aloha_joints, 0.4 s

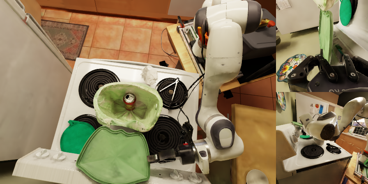R joints 28 35 39 -94 -116 97 44, 592 531 237, 98 -17 -8, -4 24 -97, 46. Camera 624 474 961, -9 -29 -95, -95 31 0
[0.485, 0.614, 0.676, -1.644, -2.022, 1.694, 0.772, 0.52]

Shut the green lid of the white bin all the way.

[0.479, 0.639, 0.657, -1.612, -2.056, 1.727, 0.765, 0.53]
